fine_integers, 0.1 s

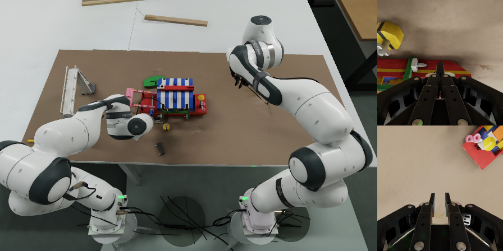R 468 -254 279, 0 0 -100, 71 71 0, 20. L 390 181 62, 54 0 -84, -3 100 -2, 0. Camera -189 -7 1126, 46 -1 -89, 0 -100 2
46836,-25379,27910,-12000,-29013,-46,1972,39023,18148,6237,-479,25713,-199,14

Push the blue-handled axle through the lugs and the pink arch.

46834,-25364,27905,-11999,-29008,-62,1949,39633,17917,6450,-481,25701,-463,0
